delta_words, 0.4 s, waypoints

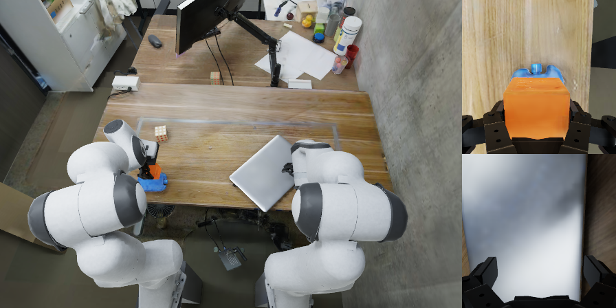R 256 1117 517, -36 87 35, 59 50 -64, 85. L -347 1080 540, 15 99 -1, -5 -1 -100, 51. Camera 1207, 0 87 50, 100 0 0

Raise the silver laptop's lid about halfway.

R right 7 down 27 near 1 tipnear 1 ccw 1 tipright 2 open 1 L left 25 down 19 near 5 tipleft 7 close 40
